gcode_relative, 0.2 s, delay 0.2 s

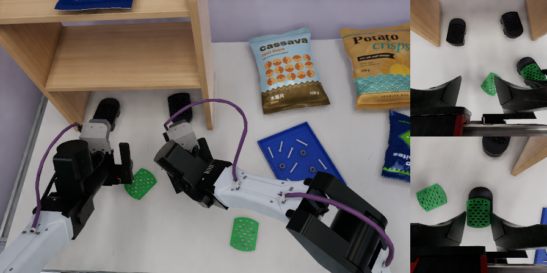R 309 100 40, 62 29 -73, 44 -90 1, 60. L 315 290 84, 81 -4 -59, -5 -100 -1, 83. Camera -14 -12 852, 46 9 -88, 4 -100 -8

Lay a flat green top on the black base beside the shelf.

T1 G91 G1 X0.9 Y-0.9 Z-0.2 A0.0 B0.0 C0.0 S19.1
T2 G91 G1 X0.0 Y0.0 Z0.0 A0.0 B0.0 C0.0 S83.1
